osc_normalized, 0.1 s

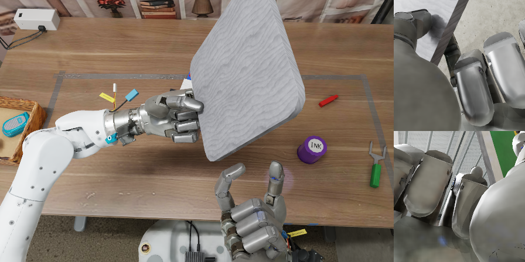R 299 -70 415, 49 -21 85, 23 -91 -36, 43, tips -65 -138 231, -63 -193 233, -30 -138 134, -6 -138 134, 8 -149 123. L 413 4 398, -54 -51 67, 22 -85 -47, 7, tips -58 156 216, -60 174 218, -35 150 122, -17 156 123, 5 158 114. Camera 182 13 778, 44 1 -90, 1 -100 -1

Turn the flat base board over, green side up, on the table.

[0.000, 0.011, 0.008, 0.009, -0.002, 0.001, 0.11, 0.000, 0.000, 0.000, 0.000, 0.000, 0.000, 0.000, 0.000, 0.000, 0.000, 0.000, 0.000, 0.000, 0.000, 0.000, -0.001, -0.012, 0.007, -0.004, -0.003, -0.010, 1.00, 0.000, 0.000, 0.000, 0.000, 0.000, 0.000, 0.000, 0.000, 0.000, 0.000, 0.000, 0.000, 0.000, 0.000, 0.000]
